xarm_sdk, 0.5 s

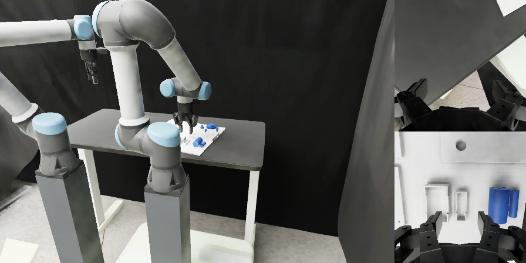R 374 -219 80, 0 0 -100, -18 -98 0, 47. L 330 253 326, 2 1 -100, -67 -74 -3, 85. Camera -807 -576 585, 90 22 -38, 24 -97 -1
right.set_servo_cartesian([374.0, -219.0, 80.1, 179.9, 0.2, -10.4])
right.set_gripper_position(470)
left.set_servo_cartesian([330.3, 253.2, 326.4, -178.5, -0.4, -41.9])
left.set_gripper_position(850)

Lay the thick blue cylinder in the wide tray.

right.set_servo_cartesian([370.1, -251.4, 77.7, 179.8, -0.1, -10.4])
right.set_gripper_position(468)
